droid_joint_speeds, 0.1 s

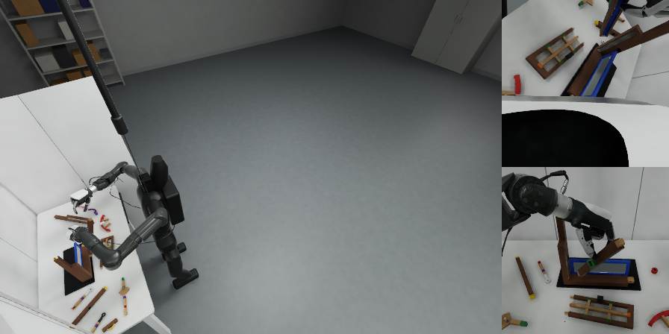R joints -26 -67 28 -29 -12 15 3, 447 -210 270, 21 69 -69, 68 41 61, 43, tips -61 120 175, -55 187 167, -41 122 106, -58 127 97, -85 124 93. L joints -81 40 -60 -2 -10 14 -48, 421 10 274, -32 -10 -94, 57 -81 -11, 19, tips -6 133 184, -6 172 179, 5 124 115, 24 130 113, 45 130 116. Camera -29 1224 1692, -37 -59 -72, -84 53 0

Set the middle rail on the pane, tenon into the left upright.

[-0.54, -0.05, 0.12, 0.08, 0.04, -0.09, 0.54, 0.48, 0.000, 0.000, 0.000, 0.000, 0.000, 0.000, 0.000, 0.000, 0.000, 0.000, 0.000, 0.000, 0.000, 0.000, 0.000, 0.04, -0.30, -0.03, 0.58, -0.02, 0.00, 0.12, 1.00, 0.000, 0.000, 0.000, 0.000, 0.000, 0.000, 0.000, 0.000, 0.000, 0.000, 0.000, 0.000, 0.000, 0.000, 0.000]
